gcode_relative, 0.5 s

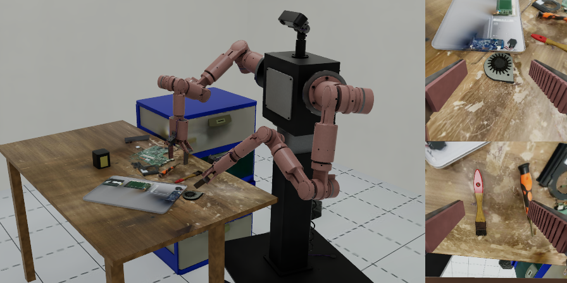R 435 -121 72, 4 -1 -100, 46 -89 3, 81. L 415 95 71, 58 -47 -67, -60 -80 4, 81. Camera 933 1680 842, -32 -88 -34, -94 34 0

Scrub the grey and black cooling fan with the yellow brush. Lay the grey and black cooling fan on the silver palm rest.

T1 G91 G1 X1.6 Y13.6 Z-11.6 A0.2 B1.1 C-1.5 S81.2
T2 G91 G1 X1.5 Y-13.5 Z-11.6 A-1.1 B-3.4 C-3.6 S80.7
